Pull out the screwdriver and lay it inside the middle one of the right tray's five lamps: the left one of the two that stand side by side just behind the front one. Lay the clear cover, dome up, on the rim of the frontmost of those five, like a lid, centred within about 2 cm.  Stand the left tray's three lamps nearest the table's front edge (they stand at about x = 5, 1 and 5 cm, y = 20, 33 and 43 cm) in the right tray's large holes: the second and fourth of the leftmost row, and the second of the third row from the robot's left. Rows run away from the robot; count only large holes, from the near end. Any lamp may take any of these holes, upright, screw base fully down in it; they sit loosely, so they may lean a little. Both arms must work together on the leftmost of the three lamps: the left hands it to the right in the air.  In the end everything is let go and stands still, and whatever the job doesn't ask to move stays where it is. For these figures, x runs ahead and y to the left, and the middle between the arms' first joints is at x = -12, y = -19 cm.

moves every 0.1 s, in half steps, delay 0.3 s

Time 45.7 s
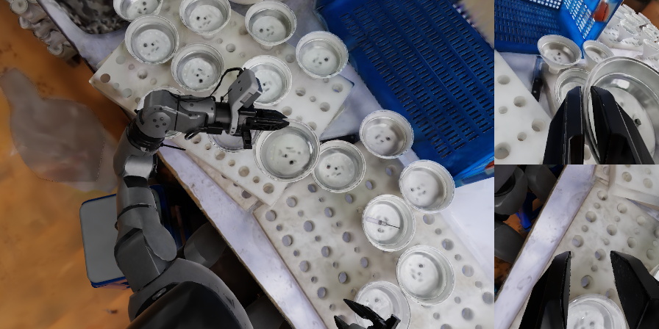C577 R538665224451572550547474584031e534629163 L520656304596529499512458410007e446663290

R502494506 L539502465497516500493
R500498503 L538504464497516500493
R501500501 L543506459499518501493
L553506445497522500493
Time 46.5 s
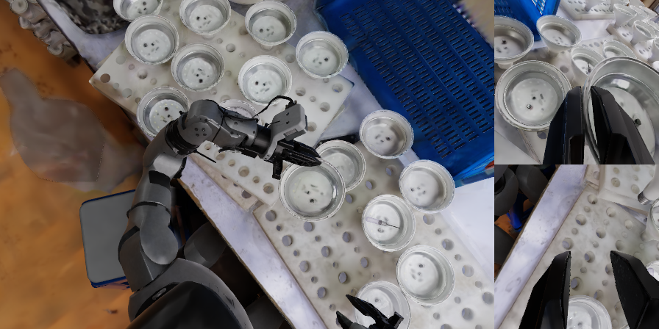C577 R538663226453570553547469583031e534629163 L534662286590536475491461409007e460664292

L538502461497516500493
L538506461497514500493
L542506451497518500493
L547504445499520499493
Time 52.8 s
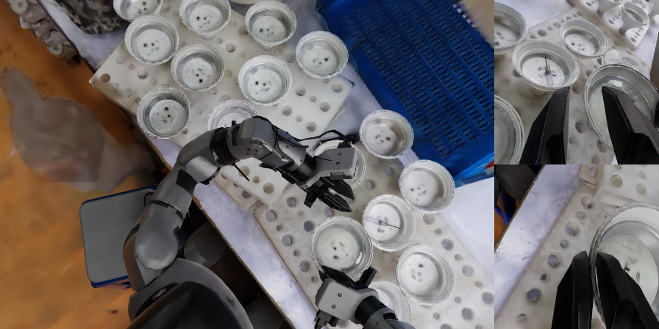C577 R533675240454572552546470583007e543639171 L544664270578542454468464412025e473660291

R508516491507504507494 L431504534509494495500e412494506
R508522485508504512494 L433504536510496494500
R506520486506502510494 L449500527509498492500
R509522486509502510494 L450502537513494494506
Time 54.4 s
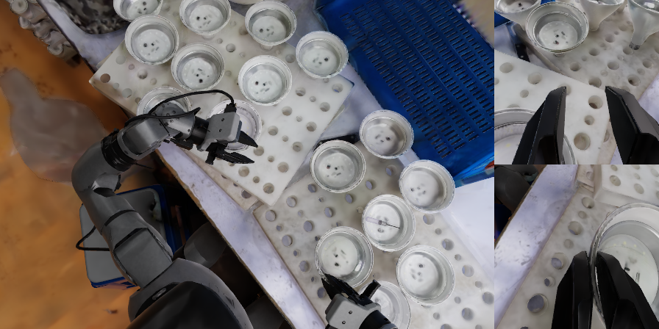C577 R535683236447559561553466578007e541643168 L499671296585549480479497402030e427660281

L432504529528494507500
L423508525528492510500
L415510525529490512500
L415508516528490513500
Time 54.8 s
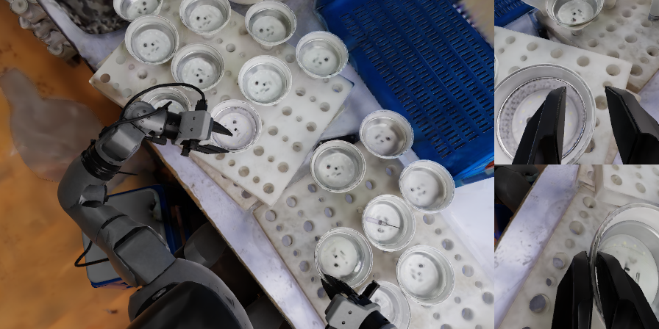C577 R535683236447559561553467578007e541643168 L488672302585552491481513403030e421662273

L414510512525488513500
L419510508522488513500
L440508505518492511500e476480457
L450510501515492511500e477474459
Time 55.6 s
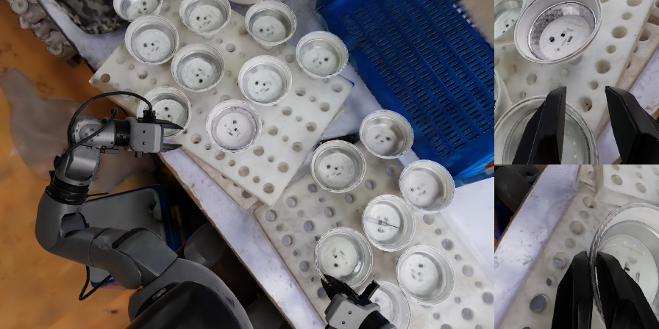C577 R535683236447559561553467578007e541643168 L464675305579559515491536407030e414663258

L472510496502496509500e487476477
L478510496501496507500e487470482
L482510500501494504500
L487512501503496503500
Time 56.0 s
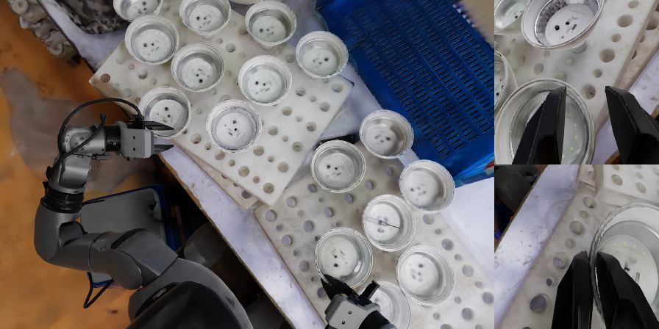C577 R535683236447559561553467578007e541643168 L460676305577560521493541409030e413663254

L482518500501494504500
L480520499501494507500
L485514498500496506500
L490510498
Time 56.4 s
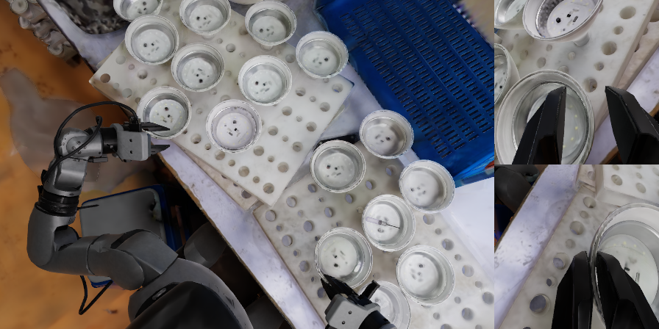C577 R535683236447559561553467578007e541643168 L458677306577559525495544410030e412662251

L492508497
L492508497496498504500
L492508497496498504500
L493506498
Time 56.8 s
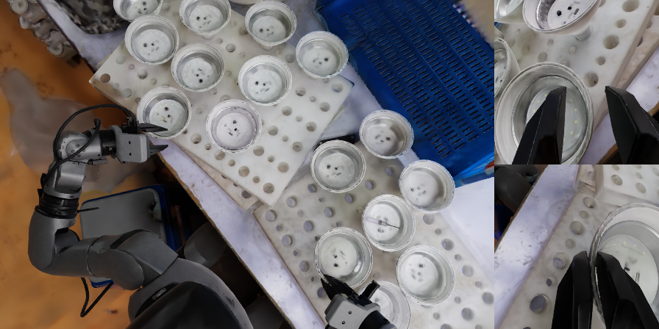C577 R535683236447559561553467578007e541643168 L457677306576559526496545411030e412662250

L496504498
hold
hold
hold
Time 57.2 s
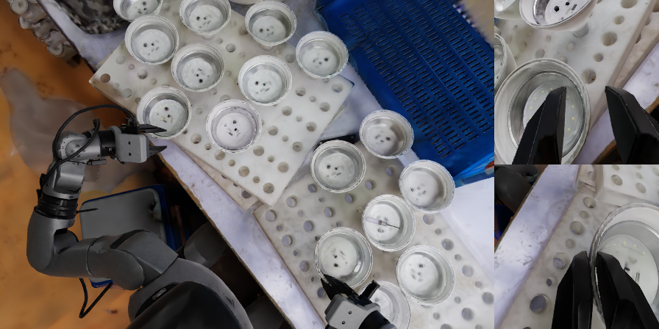C577 R535683236447559561553467578007e541643168 L456678305575561526496544410030e412662250

L501516507
L503532516
L503540521
L502540520
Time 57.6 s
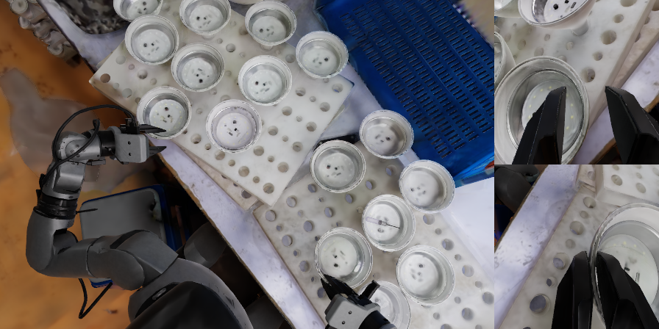C577 R535683236447559561553467578007e541643168 L456679306575561526496543410030e412662250

L501526513501502501469
L500512506501502501469
L501502501501502501483
L501500501500500500494
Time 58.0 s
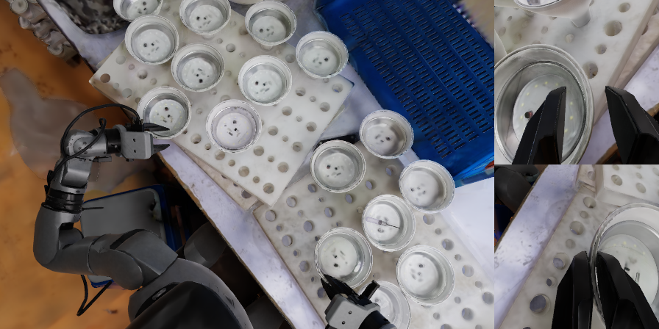C577 R535683236447559561553467578007e541643168 L456685309575561526496543410017e413664252

L501500501500500500494
L501500501501500499494
R500506500503500497494 L503480500
R500512500507498493494 L501460499
R501522501508498491494 L505436490501506501494
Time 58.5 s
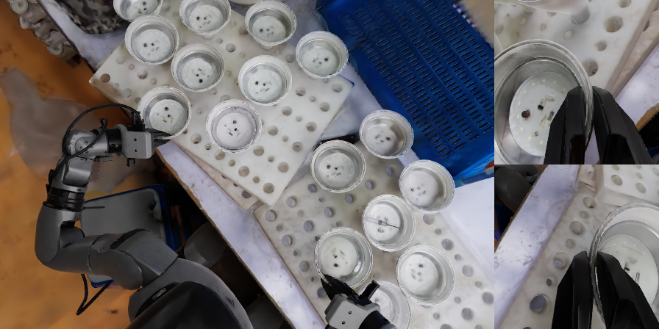C577 R535683236447559561553467578007e541643168 L456686309575561525496543410007e413664252

R503528503505498493494 L507424483501512501494
R501528504 L518430463498520504494
R501528504 L526438448497524505494e486446496
R501528501 L529446439495524507494e488442492
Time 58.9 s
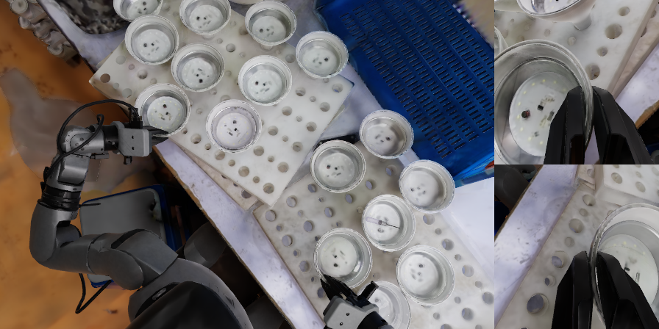C577 R535686236449558563552463577007e541644168 L457678307575563523492542410007e412660253

R499530501 L539452439496526504494
R500528503 L546456440496526501494
R498528504 L548462436494526502494
R499520501 L550470436493526501494
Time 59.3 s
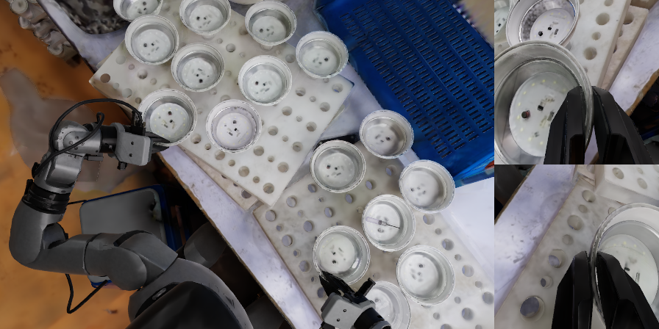C577 R535690237449558564552462576007e542647169 L461669298573567510476539411007e410652254

R497510500 L555474438494526500494e502466514
R497508500 L554478444495526497494e504466520
R497508500 L558480448495526494494
R497508500 L564482454496528490494
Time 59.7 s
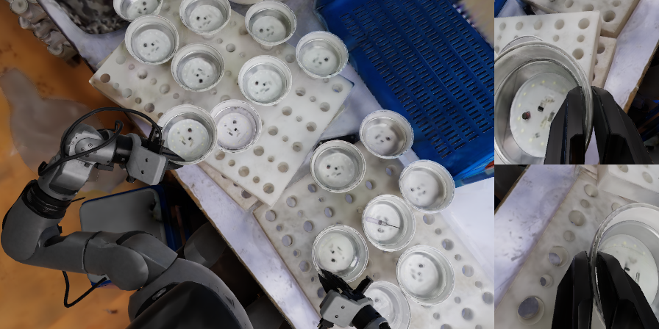C577 R536692238449558564552462576007e542649169 L471664286572569494459535416006e410647256

R497508500 L558488459496524493494
R497508500 L560494465498524491494
R497506500 L567498467498524489494
R499506499 L557500474498522489494
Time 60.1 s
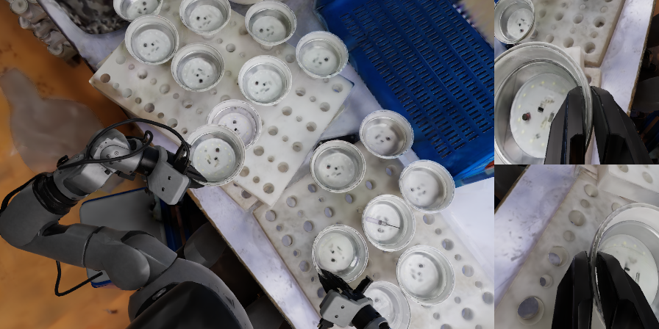C577 R536692238449558564552461576007e542649169 L481662277570568478444534424006e413642263

R497506500 L557508476499522487494
R497506500 L565514480502524485494
R497506500 L550512487503518489494
R499506499 L550518496505516488494
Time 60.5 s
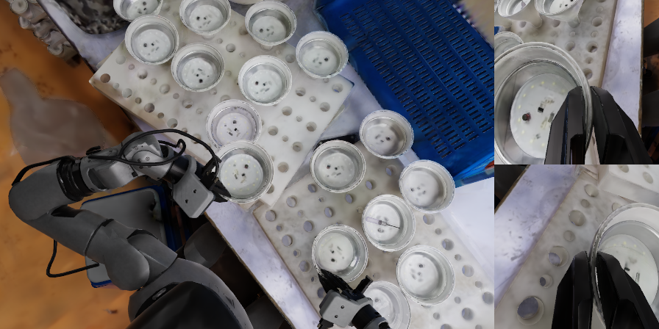C577 R536692238449558564552461577007e542649170 L492663271568565466434536434006e418639272

R499506499 L555526496508518485494
R497506500 L543522497506514489494
R497506500 L535530503506512489494
R497506500 L535538503508512488494
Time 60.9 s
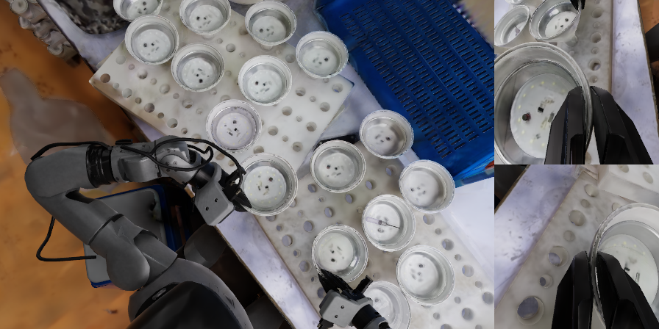C577 R536692238449558564552461577007e542649170 L502668267565562457426541447006e426636279

R499506499 L531536502508512491494
R497506500 L522530507506508492494
R497506500 L516526509506506492494
R499506499 L514528509505504493494
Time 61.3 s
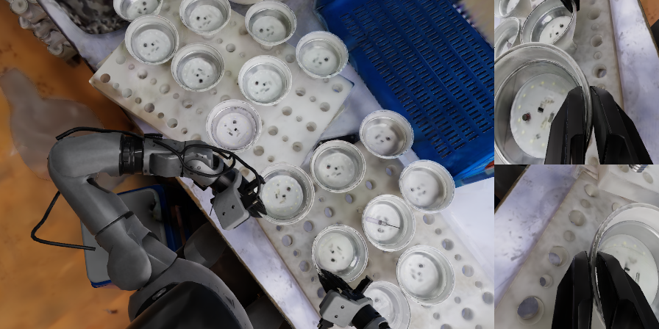C577 R536692238449558564552461577007e542649170 L508675265562562452422545456006e434634285

R497506500 L512520508505504493494
R497506500 L511512509505502493494
R499506499 L508508509505500493494
R497506500 L508506509503500495494
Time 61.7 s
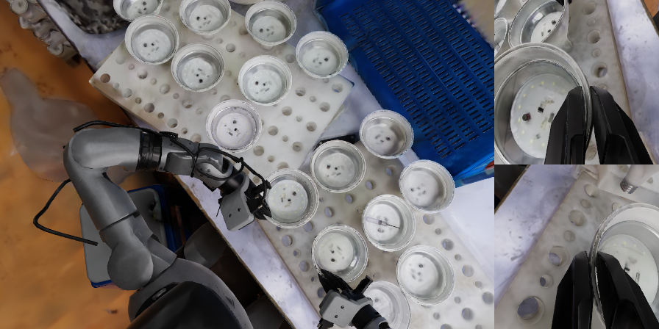C577 R536692238449558564552461577007e542649170 L509681265561562451421547460006e439634287

R497506500 L507508507
R499506499 L507508507
R497506500 L505508509503500495494
R497506500 L505502509503500495494
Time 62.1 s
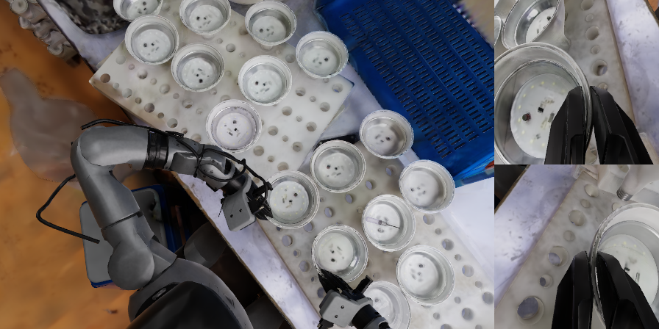C577 R536692238449558564552461577007e542649170 L510684265560562450420547462006e442635288

R499506499 L505496509
R499506499 L505492509
R497506500 L504492507
R497506500 L504494507
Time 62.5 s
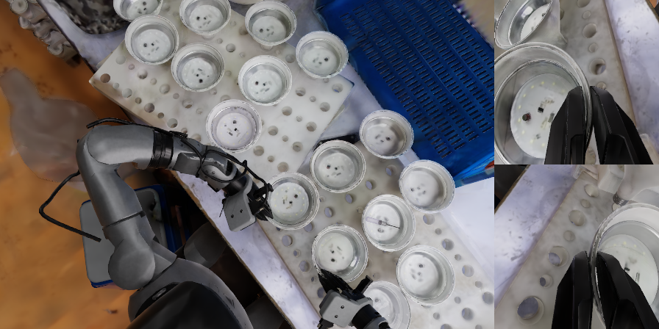C577 R536692238449558564551461577007e542649170 L510686265560562450420548463006e443635289

R499506499 L504494507
R499506499 L504494507
R499506499 L504494504
R499506499 L503496503
R497506500
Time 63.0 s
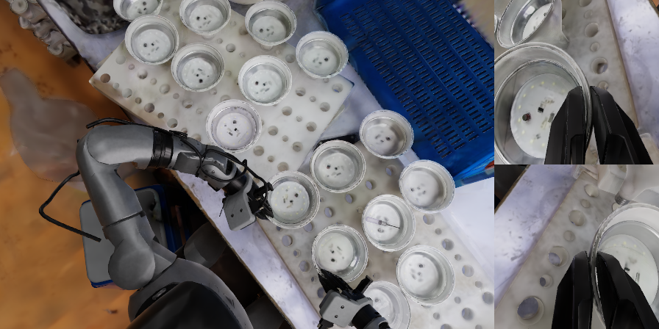C577 R536692238449558564551461577007e542649170 L511686265561561450421549463006e443635289

R497506500
R499506499
R497506500
R499506499
R499506499497500500520
R499506499499500501520
R499504499500500500514
hold
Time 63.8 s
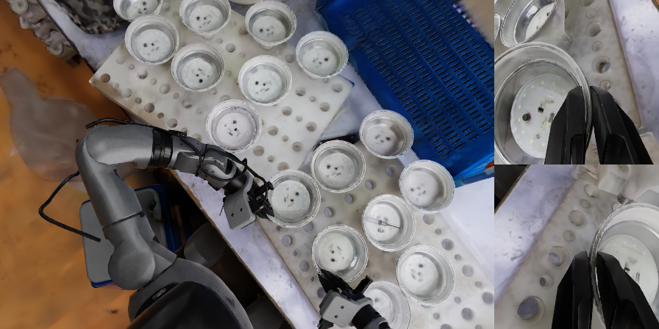C577 R535693238449558563552462577011e543649170 L511686266562561450421550463006e443635289

hold
hold
hold
R497486497 L503508503
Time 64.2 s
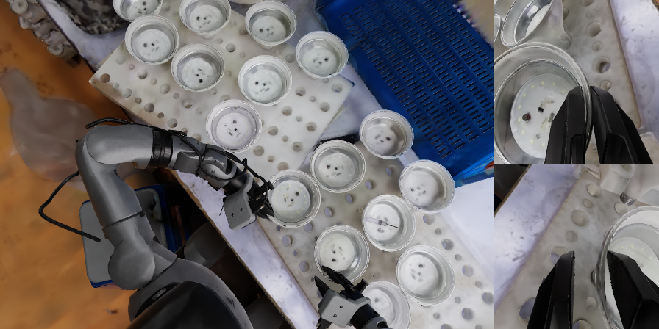C577 R535693238449558563552462577025e542650170 L511686266562561451421550463006e443635289

R495472494 L504518504499500496494
R491452490 L503528503
R491440490 L500528500
R491450492 L499520499
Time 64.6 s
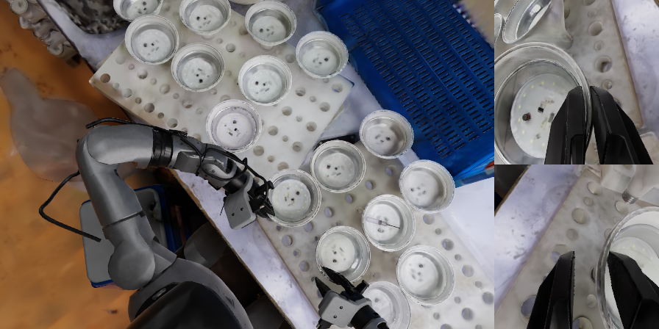C577 R535692237450560563551462577025e542647169 L512686267563560451422551463006e444635289

R495458494 L501518499
R499462490 L501518499
R502464490 L503518497
R500468492 L501516499
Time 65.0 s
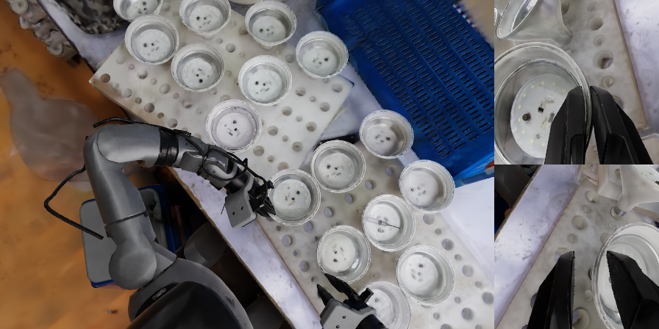C577 R535685234450560563552463577025e540642166 L512690267564559451423552463006e446637290

R500472494 L500514497
R502476496 L500514497
R500478497 L501516499
R502478496 L504512499
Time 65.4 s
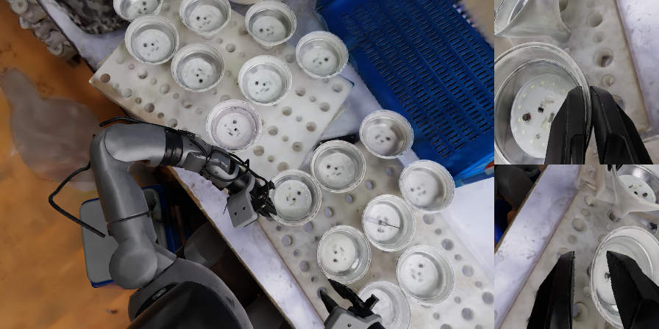C577 R535680232450560563552463577025e539638165 L513692267564559451423552463006e447638290

R503476495 L506512500
R501482499 L507506502
R500488503 L505502503
R500492503 L503500503
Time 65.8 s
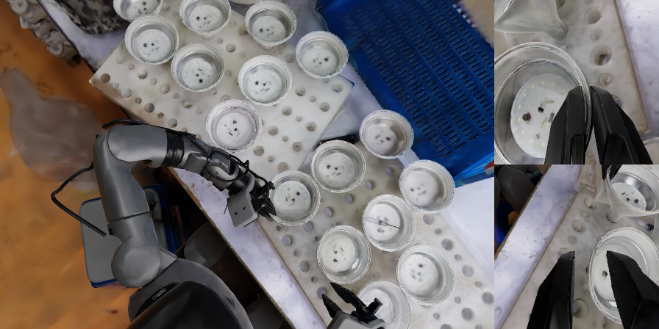C577 R536678231449560562551463577025e538636164 L513695267564558450423551461006e447641290

R500492503
R500492503
R500494503
R501494501
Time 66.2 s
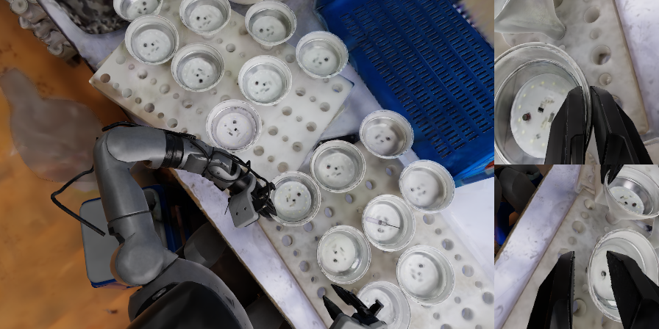C577 R536677230449559562551462577025e537636164 L513695267563560450422551463006e446643290

hold
hold
hold
hold
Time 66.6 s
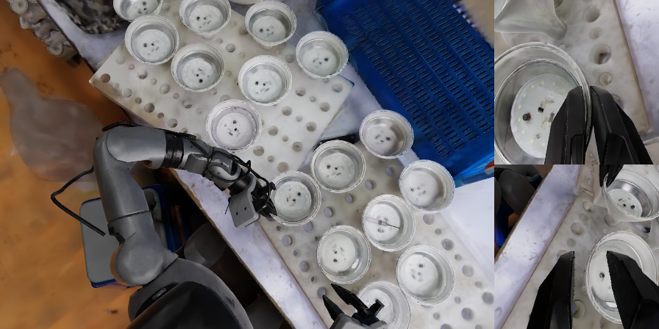C577 R535676231449558563551462577025e537636164 L513695267563560450422551463006e446643290

L501502501500498500520
L501502501500498500520
L497502497500502503514
L495502494
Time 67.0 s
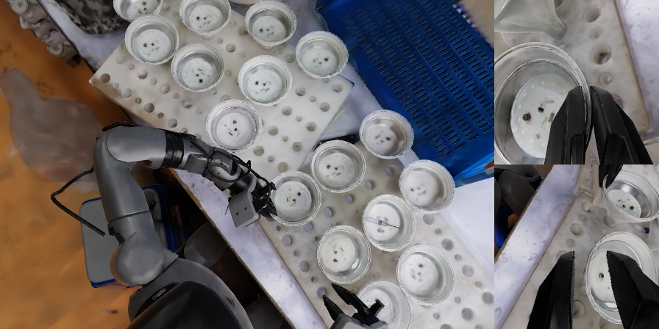C577 R536676231449558563551462577025e537636164 L514695268564559451423552462010e446643290

L496502496
L499500496
hold
L496486496
